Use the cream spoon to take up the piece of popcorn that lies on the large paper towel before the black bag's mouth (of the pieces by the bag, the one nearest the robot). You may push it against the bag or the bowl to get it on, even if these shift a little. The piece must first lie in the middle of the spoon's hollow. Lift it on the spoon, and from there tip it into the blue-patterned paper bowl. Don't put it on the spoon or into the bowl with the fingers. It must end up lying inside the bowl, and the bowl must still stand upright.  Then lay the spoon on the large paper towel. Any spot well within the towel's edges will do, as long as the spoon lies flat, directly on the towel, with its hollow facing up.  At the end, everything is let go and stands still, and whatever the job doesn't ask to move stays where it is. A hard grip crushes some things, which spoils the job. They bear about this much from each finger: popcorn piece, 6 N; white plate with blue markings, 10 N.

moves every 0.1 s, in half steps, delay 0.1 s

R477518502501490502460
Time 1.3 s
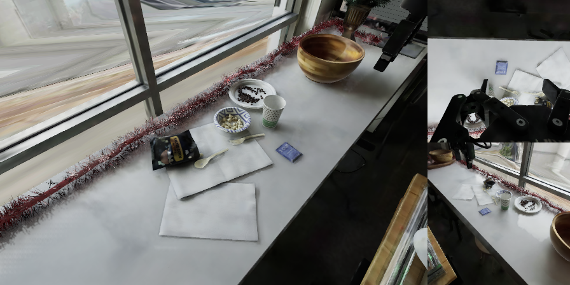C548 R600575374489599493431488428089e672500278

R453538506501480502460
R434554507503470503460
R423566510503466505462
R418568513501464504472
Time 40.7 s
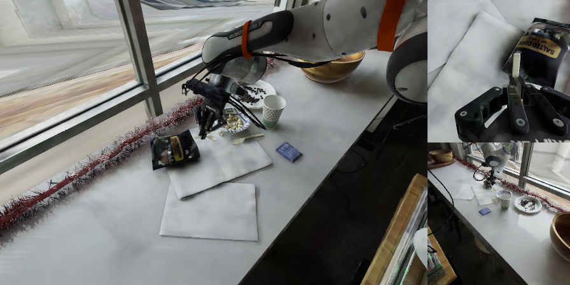C548 R491650388467585459421499562009e586540335

R516518502
R515516500
R516512502
R517512507
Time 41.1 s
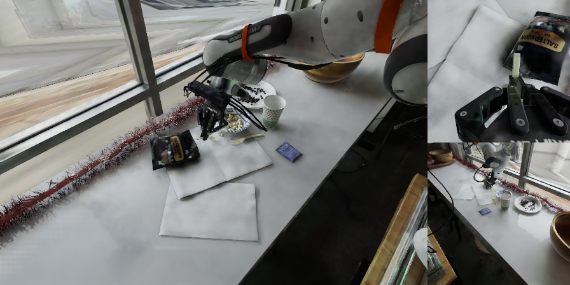C548 R492652389467585460421499562010e586541336

R520514510
R523514513
R525516515
R527516516
R525516515
R525516515
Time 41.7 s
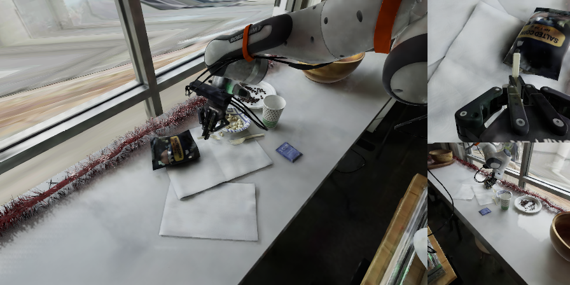C548 R493652391467585460422499563010e587542337

R523518513
R522518512
R520520510
R518520509
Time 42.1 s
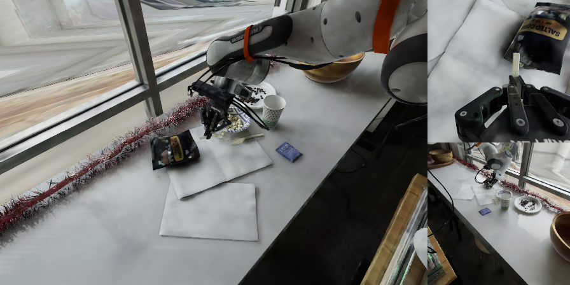C548 R495654392467586460422500563009e587542337

R516522509
R514522508503500497491
R512522508
R512524508
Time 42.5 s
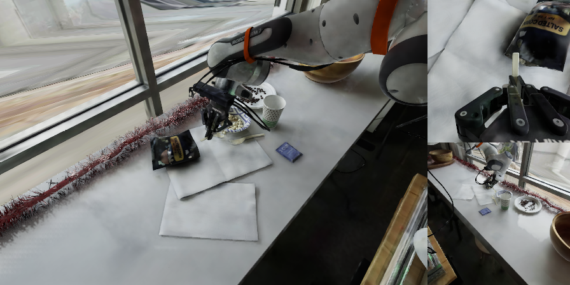C548 R496656393468586460422500563009e587543338

R511524507505500495491
R511526507505500495491
R511526507506500493491
R511524505508500492491
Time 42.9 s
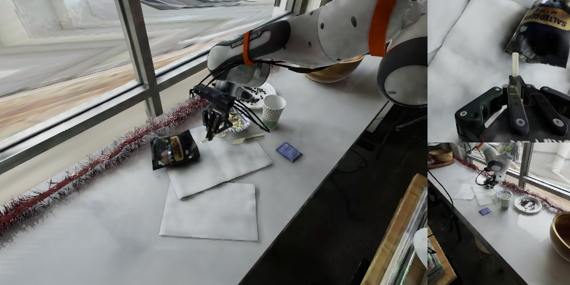C548 R496658393469587461422500563009e586543338

R511524507509500490491
R512524508511502491491
R512524508511502489491
R514522510512504487491
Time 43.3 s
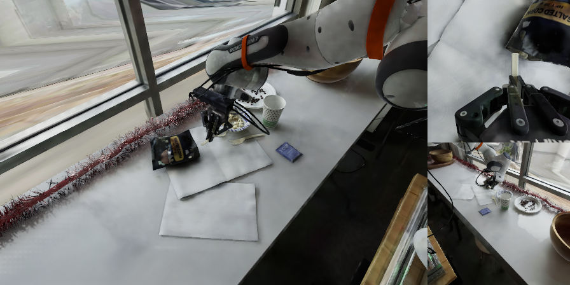C548 R496660394471589465421499561009e585544337

R516522509512504487491
R518522511512504487491
R516518509509504488491
R517514507505506491491
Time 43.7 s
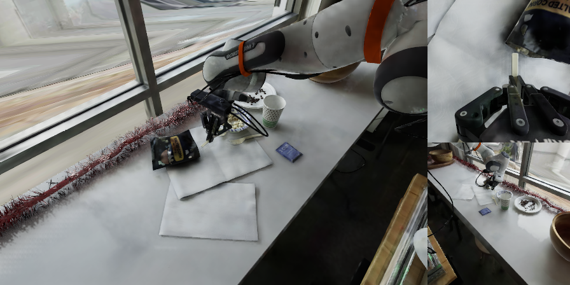C548 R497661395475592469421499561009e584545335

R515512504502506492491
R515510504502506494491
R515510504502506494491
R514510502502506494491
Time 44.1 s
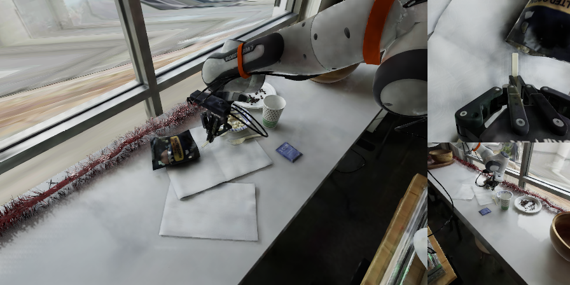C548 R497662396476592470421499561009e584545335

R513508499501504496491
R511508497
R509506496
R507504496
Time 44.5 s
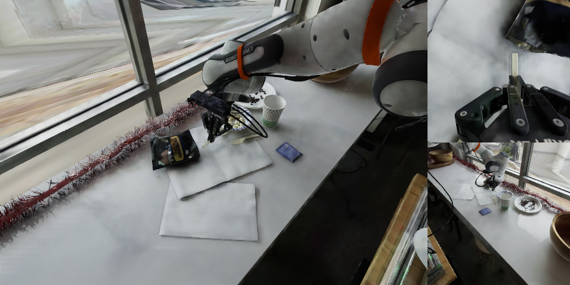C548 R498663396477593471422500563009e583545334

R505500497
R503498497
R501496496
R501496498
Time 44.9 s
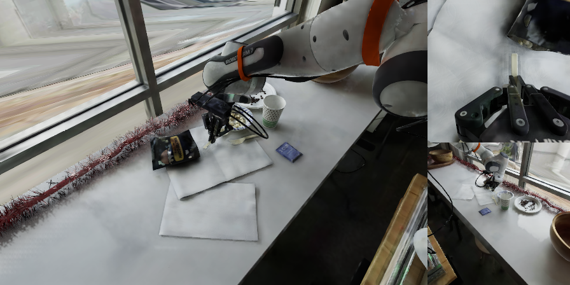C548 R499663396477593471422500563009e583545334

R499494498
R499494498
R499494498
R499494498
R499494498
R499494498
R499494498
R499494498
R496494499
R496494499
R496496499
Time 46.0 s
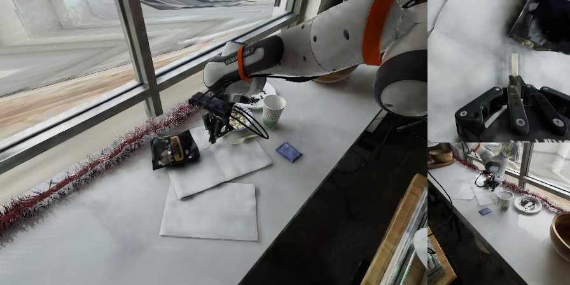C548 R499663396477593471422500563009e583545334

R498496499
hold
hold
hold
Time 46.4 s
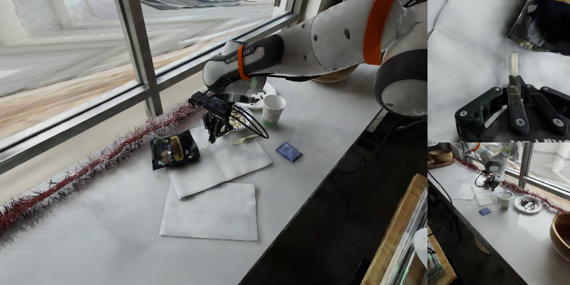C548 R499663395477593471422500563009e584544334

hold
R497494495503500503491
R494488492508502508491
R490484485512502509491
R486480475514502510491
R482478468514500508491
R479476465513500506491
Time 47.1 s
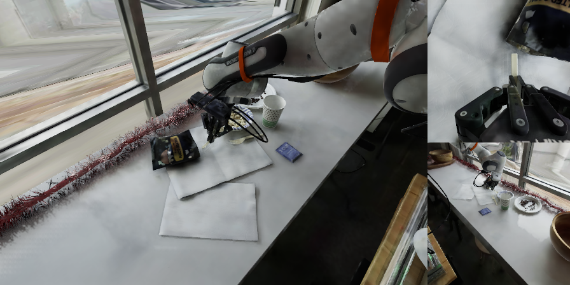C548 R497661393474594478423493564009e584540330

R476478473514506502491
R480478482515510498491
R485480500517520490491
R489480511516526486491
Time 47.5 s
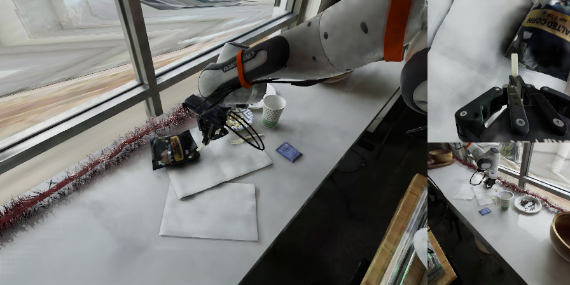C548 R493657389473595485425489565009e583537325

R490480522517530482491
R490480528519532483491
R489482534520534481491
R486486538520534481491
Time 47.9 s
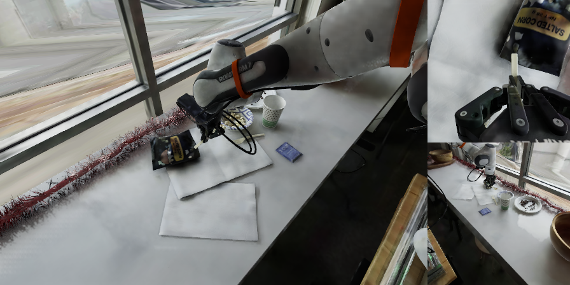C548 R492654390480598496434490574009e581536319

R484494537518530478491
R482504536517526478491
R482512535513522475491
R483518533512520472491
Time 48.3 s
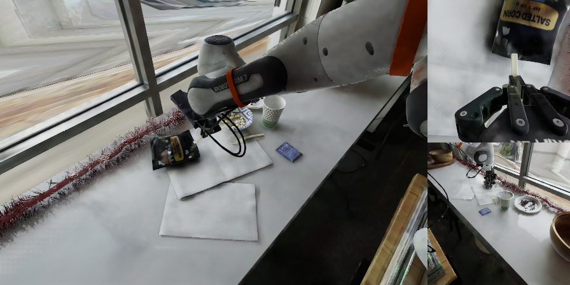C548 R492651393490599505444490582009e579538315

R483518533512518472491
R481518532512518472491
R480516526510512480491
R480514519508506486491
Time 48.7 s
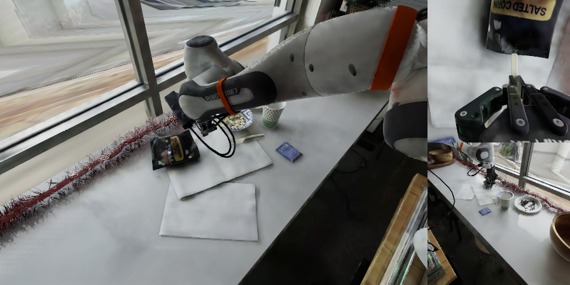C548 R492652396502600508450494587009e576544315

R481514516507502491491
R484510512504500495491
R487508511
R487506509
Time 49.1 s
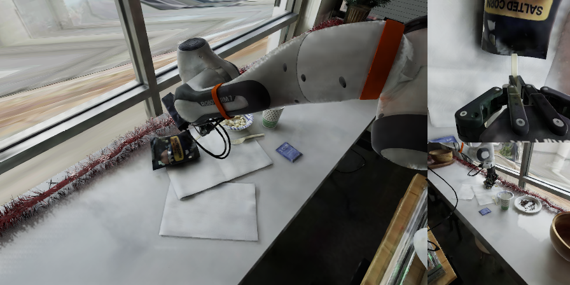C548 R492654397505599510451494587009e574548315

R485504508
R482500505
R481496503
R485492500
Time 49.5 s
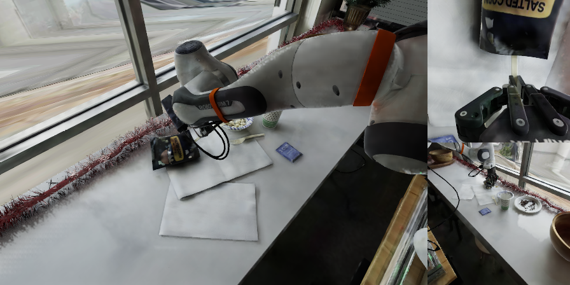C548 R491655397507599511451494587009e573551316

R492492500
R496494499
hold
hold
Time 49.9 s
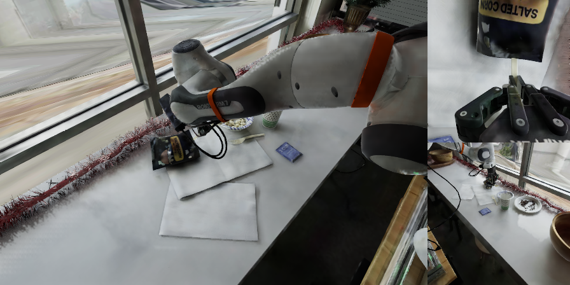C548 R490654398506599511451493587009e573551316

R501500496
R502500494
R502500494
R501500496
R501500496
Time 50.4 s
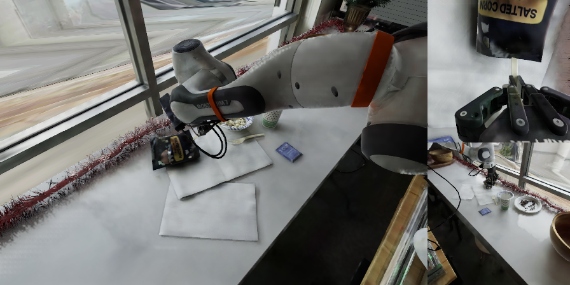C548 R490654398506599511451493587009e573551316

R503500497
R503500497
R503500497
R503500497
R503500497
hold
R501498496
R499496498
R499496498
R499496498
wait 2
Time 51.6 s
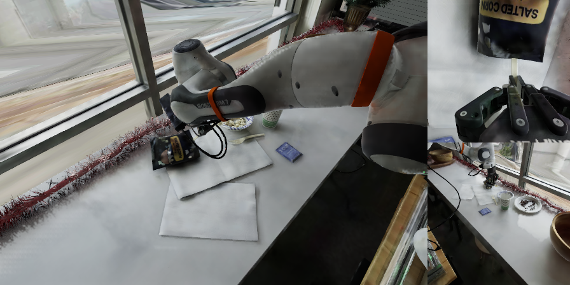C548 R490654397506599510451494587009e573551316

hold
hold
hold
hold
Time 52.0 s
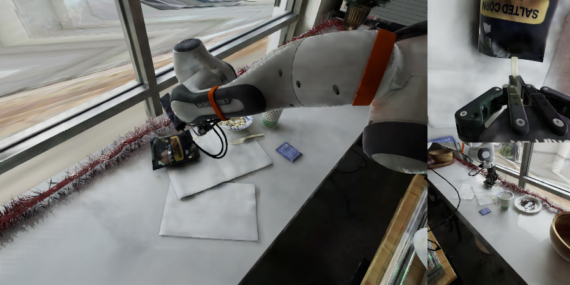C548 R490654397506599510451494587009e574551316

R502496507
R507492512499498504491
R507490521494496507491
R507490527491496512491
R504492530488496513491
R500494529488496515491
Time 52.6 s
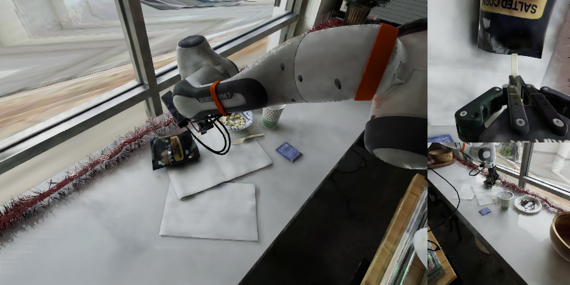C548 R491653400502600507449495586009e575549318

R497496524490496514491
R495496519490496514491
R495498519491496512491
R495498519491496512491
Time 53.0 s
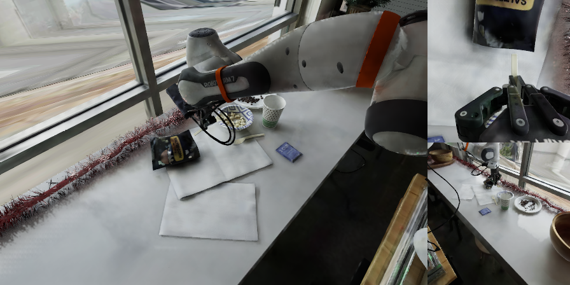C548 R492652403497600502447497585009e576548322

R495500517493498509491
R494500513496498507491
R493500509
R492502506
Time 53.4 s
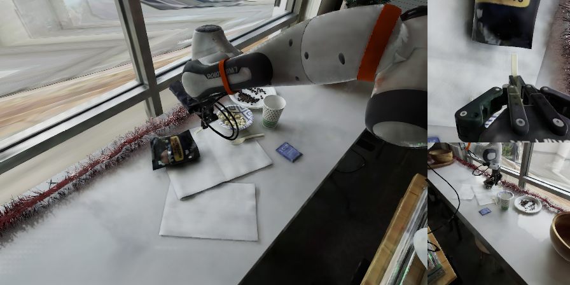C548 R492652404494600499446498584009e577547324

R492502506
R493502509
R495502509
R498502508
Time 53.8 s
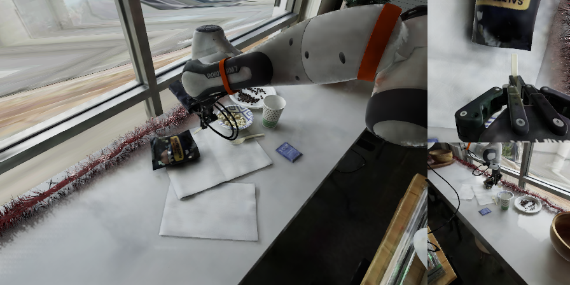C548 R491652404493600498446497584009e577547325

R496500505
R495500503
R496500501
hold
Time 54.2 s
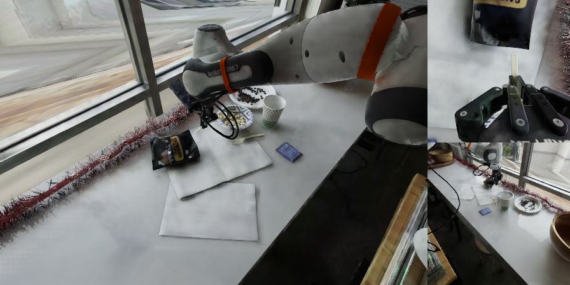C548 R491651404492600498446497584009e578548325

hold
hold
R499504502
R499504502
R499504502
R499504502
R501504502
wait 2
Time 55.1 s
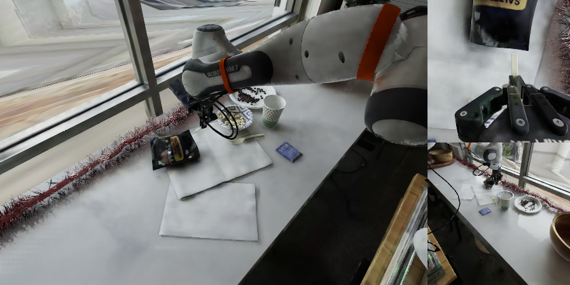C548 R491652404492600498446497584009e578548325

hold
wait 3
R508492492492494508491
R516484486483486518491
R524478482474478528491
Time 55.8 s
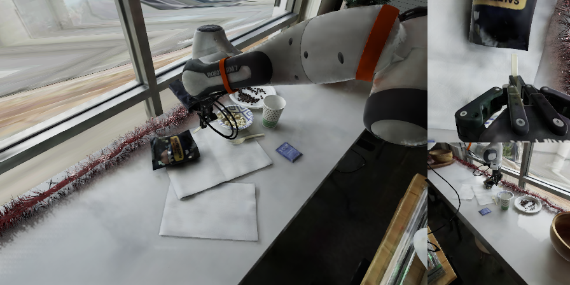C548 R491652405490599496444497583009e579547327

R535470477468474533491
R542462474466474534491
R544458467463474536491
R543460464461474535491
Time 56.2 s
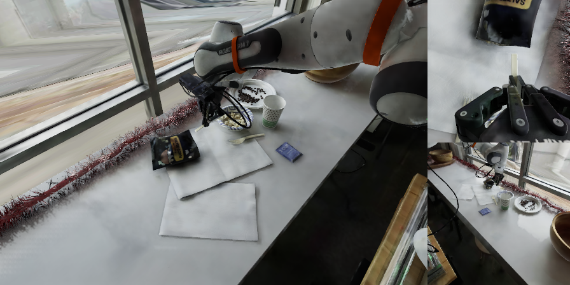C548 R494650406476595480435500576009e584544334

R543464464461476537491
R541468470463478536491
R542472474463480536491
R537474479463484536491
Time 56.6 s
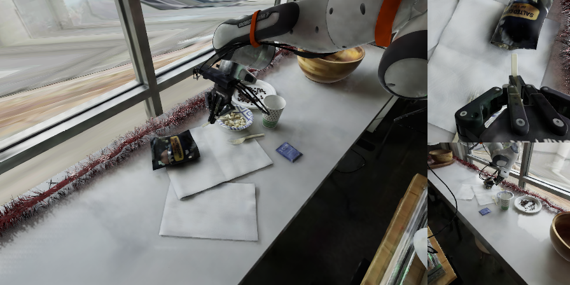C548 R500646405463584460427501569009e591542343

R531472484464486534491
R525474492464490534491
R516478500464494532491
R513486506465496530491
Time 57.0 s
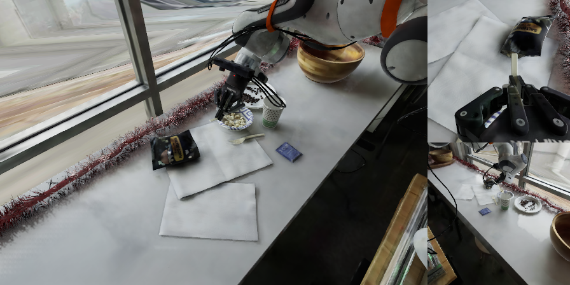C548 R505641405451567444424500565009e598545351

R510494509467496528491
R503502505476496518491
R501500504477498516491
R499496502476498518491
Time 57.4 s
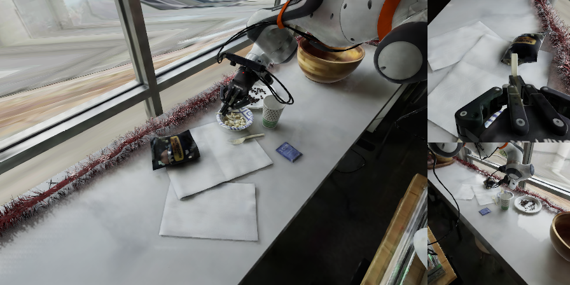C548 R508639408444551435424499565009e603552359

R501490502474496520491
R506488508471496521491
R504496507479498515491
R499504502485498508491
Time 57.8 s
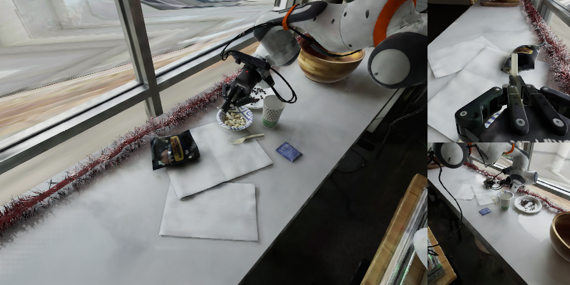C548 R510636410439537430424499565009e606558363

R493510494493498502491
R487508486
R486506484
R488506484
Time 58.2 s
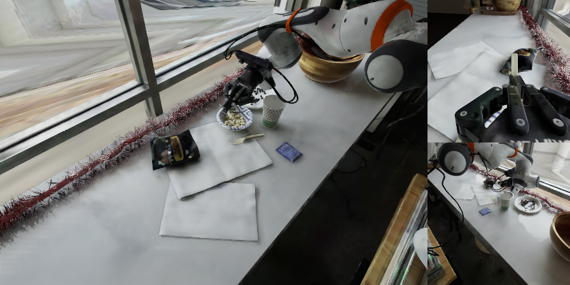C548 R510636411438533429424498565009e607563365

R492510485497498495491
R495510488498498493491
R498508493497500495491
R502504499
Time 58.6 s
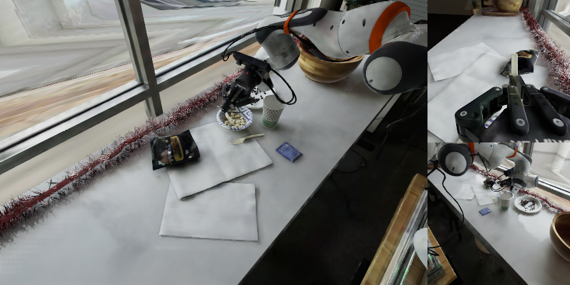C548 R509637409439533428423499564009e607563365

R503502503
R505500504
R505500504
R505502504
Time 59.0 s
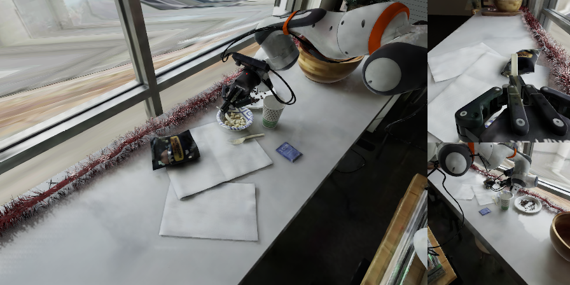C548 R509637409439533428424500564009e607564365

R504502501
hold
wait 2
R491490487513500489491
R482480476524500480491
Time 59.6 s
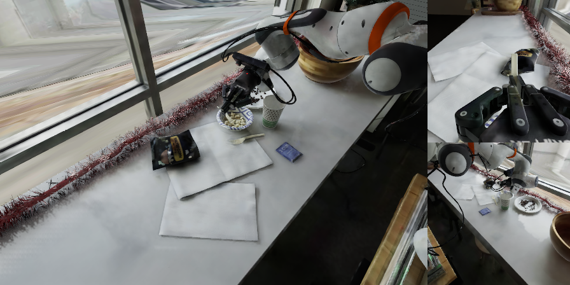C548 R509637409440534428423500564009e606561364

R476480460533504470491
R474478443537508463491
R483492427536516460491
R498506416534524460491
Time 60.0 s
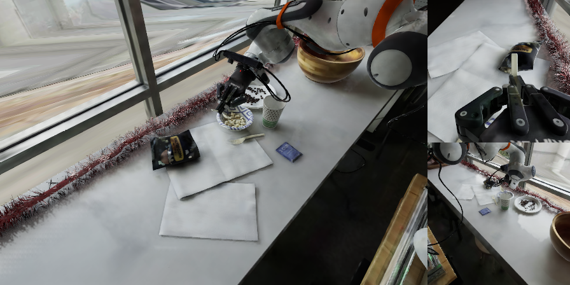C548 R502636405445554436424501566009e601551357

R514522411530528460491
R527532408529530462491
R538536409527532462491
R541536412527532462491
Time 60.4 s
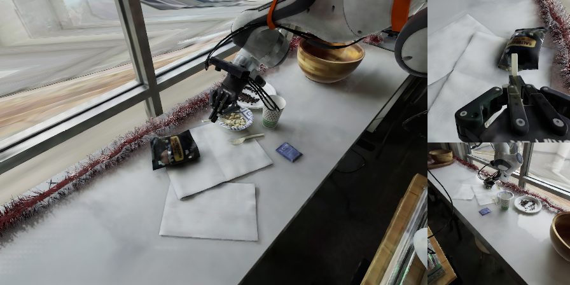C548 R498641396449572453434503575009e596535343

R542534414529530462491
R542532416529530462491
R543534420529530462491
R543536425529528462491
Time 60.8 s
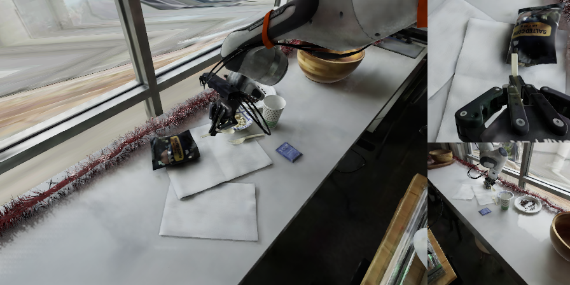C548 R499647386458586471447503585009e593527330

R540544430526524466491
R536550435523518469491
R533536455516512480491
R530538467511506482491
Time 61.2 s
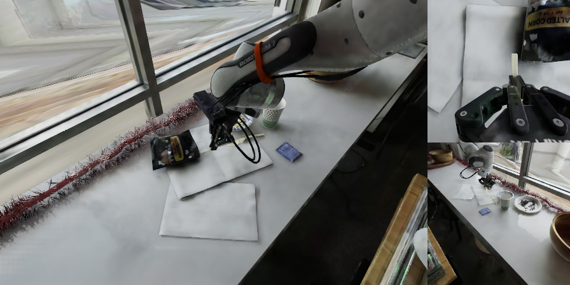C548 R500654376470594484456501590009e589525320

R527540478510504486491
R523544484510502486491
R518540486509502490491
R516538486507500491491
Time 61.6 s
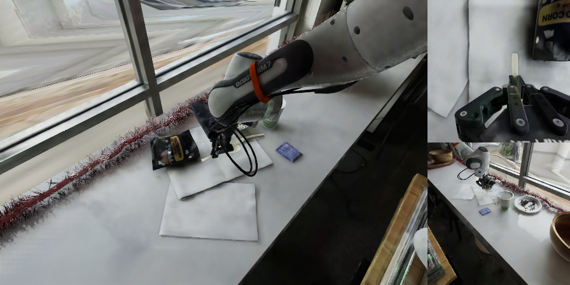C548 R501658373476596487458502591009e587526317

R513532489506500493491
R512528493506500493491
R509524496507500496491
R509520498507500496491
